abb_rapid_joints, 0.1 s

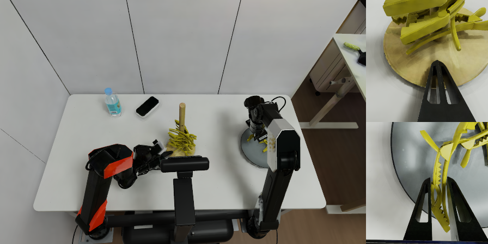R joints 5 110 -89 54 -17 69, 355 -351 68, 18 -28 -94, -91 -40 -6, 14. L joints -43 118 -18 -82 -12 8, 285 36 15, 54 -76 -37, -82 -57 -2, 0. Camera -151 5 953, 54 -2 -84, -1 -100 2
T_ROB_R: MoveAbsJ [5.2,109.6,-88.6,54.3,-17.0,69.1], vmax, fine, tool0;
T_ROB_R: g_MoveTo 14.4;
T_ROB_L: MoveAbsJ [-43.4,117.8,-18.0,-81.8,-11.8,7.9], vmax, fine, tool0;
T_ROB_L: g_MoveTo 0.0;

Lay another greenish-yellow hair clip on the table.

T_ROB_R: MoveAbsJ [16.2,111.6,-93.6,68.1,-20.8,101.2], vmax, fine, tool0;
T_ROB_R: g_MoveTo 0.0;
T_ROB_L: MoveAbsJ [-43.2,119.0,-17.1,-79.9,-11.9,7.8], vmax, fine, tool0;
